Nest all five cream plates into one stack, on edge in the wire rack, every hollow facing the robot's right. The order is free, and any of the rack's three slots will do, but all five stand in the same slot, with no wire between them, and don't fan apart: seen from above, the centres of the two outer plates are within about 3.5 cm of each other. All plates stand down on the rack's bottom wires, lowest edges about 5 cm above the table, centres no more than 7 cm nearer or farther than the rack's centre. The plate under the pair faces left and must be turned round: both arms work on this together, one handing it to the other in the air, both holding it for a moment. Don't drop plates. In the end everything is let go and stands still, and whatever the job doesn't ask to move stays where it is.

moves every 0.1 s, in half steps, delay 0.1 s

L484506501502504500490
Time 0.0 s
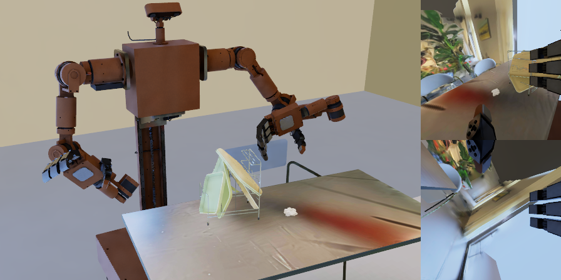C520 R388684642544536418589498546114e348682723 L588680723543535417423465446121e583667803

L474514500504506497490
L441526502505514495496e499502529
L414536505507522493491e498500537
L398540511507526493495
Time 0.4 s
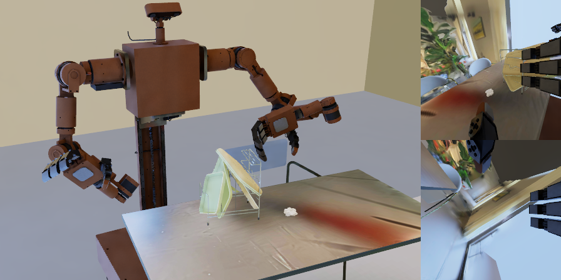C520 R388684642544536418589498546114e348682723 L578683723536536414418469452103e582667805

L393540514507526493491
L393540512507526493494e489506516
L392540510505524493491e494500515
L394542506505516493494
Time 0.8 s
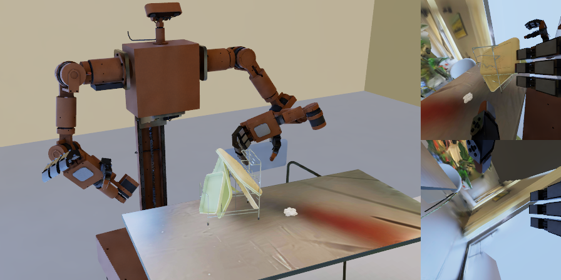C520 R388684642544536418589498546114e348682723 L554691726520539410408475469087e578669807

L392542498505512493491
L393542490505506491493
L394544488505502491490
L394542484503496491493e443524498
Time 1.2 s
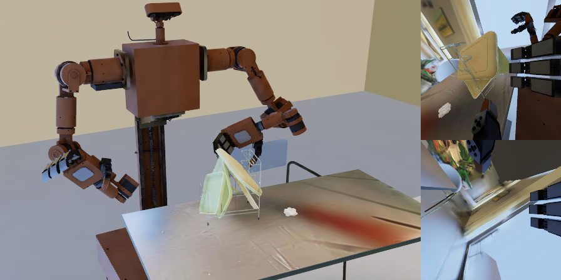C520 R388684642544536418589498546114e348682723 L531699725515541410405481476068e570673807

L392540484501494492489
L395538481499492492495
L398536483501490492490
L429526486501490494500
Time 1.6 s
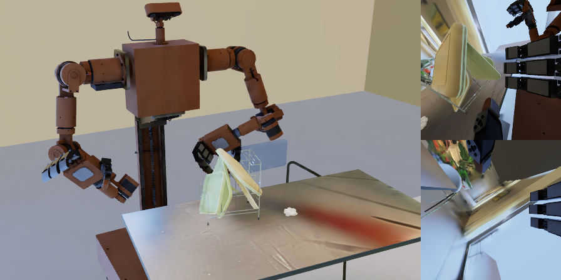C520 R388684642544536418589498546114e348682723 L508707722520540411405487473050e557678806

L456518491499494496500
L483512497
L500508500
L504504499
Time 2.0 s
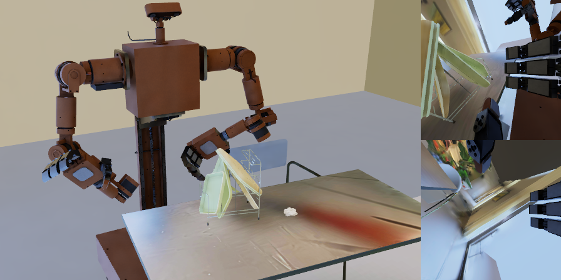C520 R388684642544536418589498546114e348682723 L499710721523539411405489470050e550679807

L506504499
L506504499
L502504500
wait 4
L503500491500500500496
L505502483
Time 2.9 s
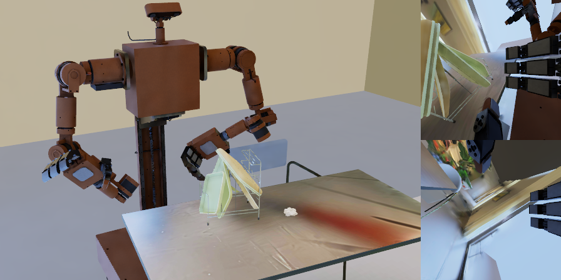C520 R388684642544536418589498546114e348682723 L500710721524540411405489469047e550679806

L508504466
L512506453
L512504453498500500493
L511504458498498500492
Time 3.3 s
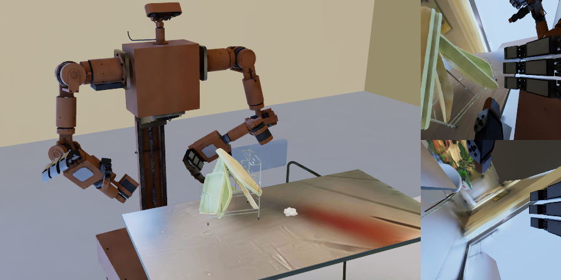C520 R388684642544536418589498546114e348682723 L502711714524539411406489469040e550679801

L508504464
L507502468500500500495
L504500477
L504500485
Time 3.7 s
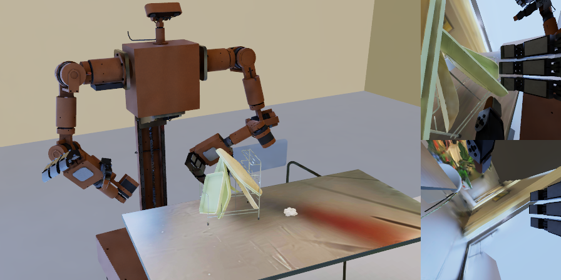C520 R388684642544536418589498546114e348682723 L504712706525539411406488468033e551678795

L503500491500500500481
L501502496500500500484
L501502496500500500496
L501502496500500500491
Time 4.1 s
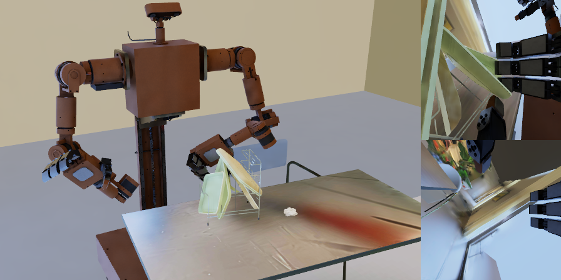C520 R388684642544536418589498546114e348682723 L504712705525539411406488468009e551678793

hold
L500500498500500500496
hold
hold
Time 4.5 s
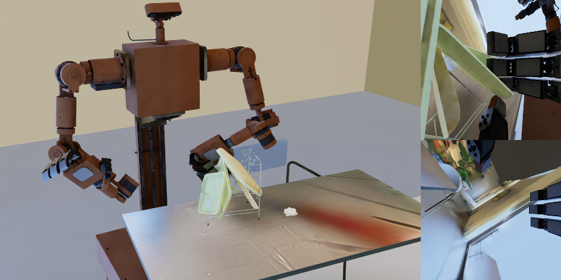C520 R388684642544536418589498546114e348682723 L504712704525539411406488468000e551677793

hold
hold
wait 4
L498498500501500496500
L498498502501500492500
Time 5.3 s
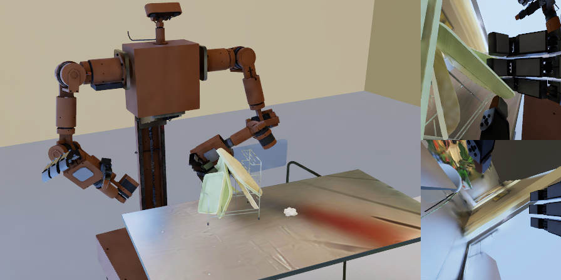C520 R388684642544536418589498546114e348682723 L504712704525539411406489468000e551677793

L498496502499496484500
L496492501498492476500
L492490501498488474500
L490492504498486476500
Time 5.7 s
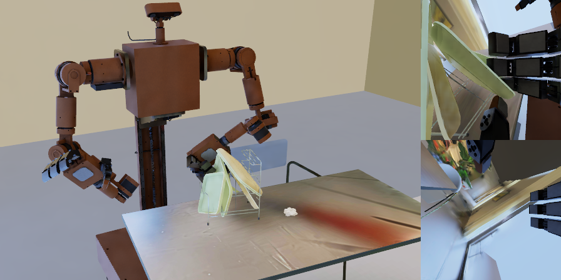C520 R388684642544536418589498546114e348682723 L504711705534535413407501464000e549678792

L488492512496486476500
L487490520494488479500
L491492520494494487500
L497496517497500492500
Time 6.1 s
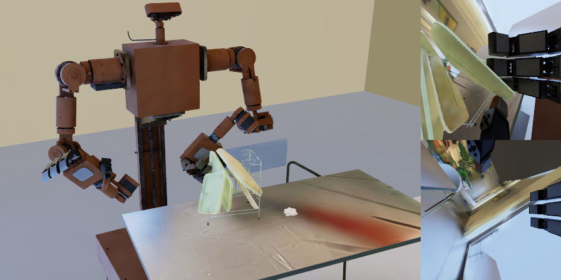C520 R388684642544536418589498546114e348682723 L501709708546527415411514456000e545678794

L500498510
Le510498500
Le510498498
hold
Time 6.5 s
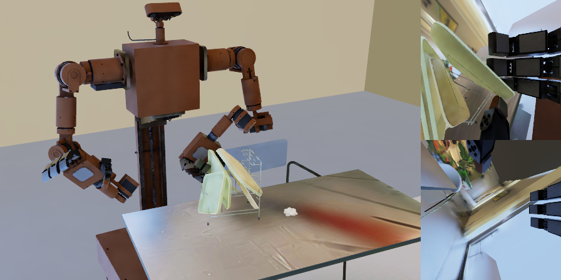C520 R388684642544536418589498546114e348682723 L501709709547525415412515456000e545679796

hold
hold
R501502494505504505500 L501498506499498496500
R504504487510508510500 L500494512501498494500
R509508472518516519500 L491484516504494489500
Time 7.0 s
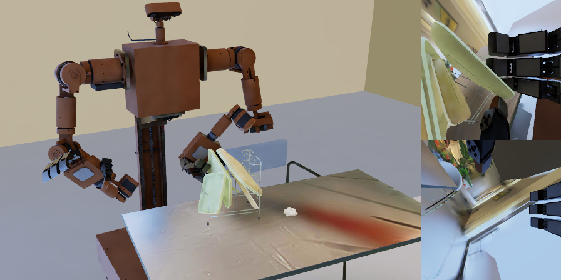C520 R388684641541539418590500545114e348682723 L501709710548524416412517455000e545678795

R512512461525524528500 L483476517508488486500
R515512459529526538494 L475466508513488494500e471490448
R517512458530526546494 L474460500516488501500e471486438
R516510461527524550500 L479454494520490509500
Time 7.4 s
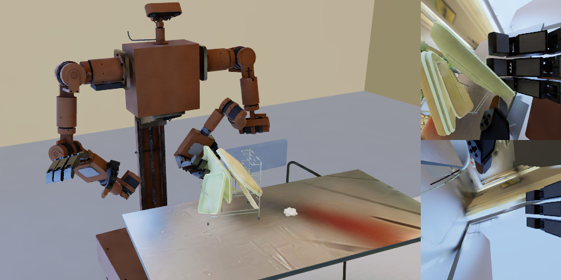C520 R390687633514561422595515529108e349682724 L498704713556528422418526450000e540677788

R516508463525522551500 L481454493522492512500
R515508467521520553496 L483452493525494514500
R515506469520518555495 L485452493525494514500
R515506471520520555500 L483452495522492510500e487468437
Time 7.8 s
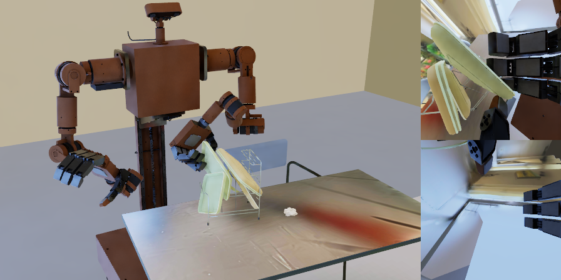C520 R393689626475572435586547519103e351682725 L494694712558545432418528449000e532673775

R516504473518520556500 L481454495521492506500e496466440
R516502475516516558500 L479456494519492505500
R516500477514516558500 L477456496519490503500
R517500479512516559494 L477456498516492501500
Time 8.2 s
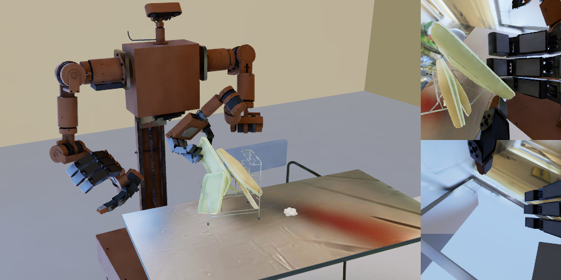C520 R396690620437560450561577516103e353682725 L490685712560558445421532448000e529666764

R519498481512514559494 L477456496514494500500e508462452
R521496480511514561500 L479456494514494502500e522460450
R523496480511512561500 L482454487515494504500
R525494481508512559496 L488456492516496501500
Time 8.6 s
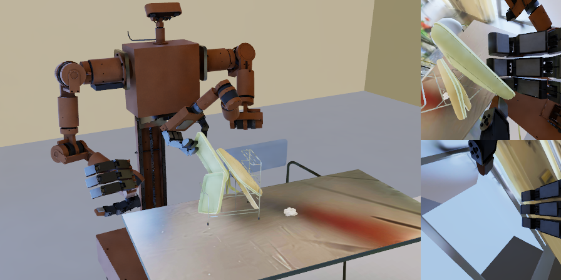C520 R399689616412528463523596518096e355682725 L486677711562565456423538449000e528659754

R528494483506510560500 L489454498514500500500e511456458
R532490484505508562500 L501456496503508495500e529456458
R536490486503508562500 L510460488492516491500
R542486487500508561496 L509468482485516486500
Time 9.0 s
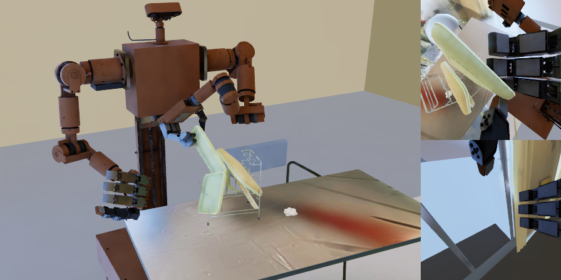C520 R405687613405486471480596521091e357682726 L485667710562566458423542453000e530650746

R547484488498506561500 L504472479481514485500e530462473
R551484487496502562500 L502478477475512486500e541466477
R553482489496500560500 L502482477471510487500
R553482491492498558496 L503488481471510487500
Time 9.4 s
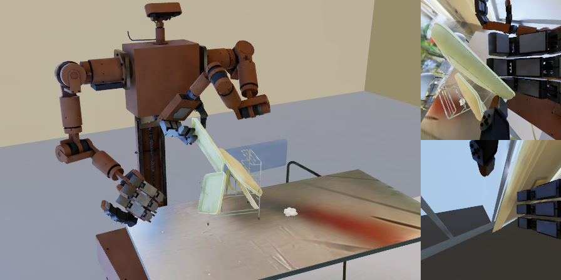C520 R415683610421445475440577520085e361681728 L486662706563553443422543455000e534643741

R554482493489496557495 L501490484474510488500
R556482492487496555500 L504494487476514490500e541482493
R556484492485494553500e489504484 L506496487476516492500e552482493
R556486494483490552495e477506473 L510500488473520497500
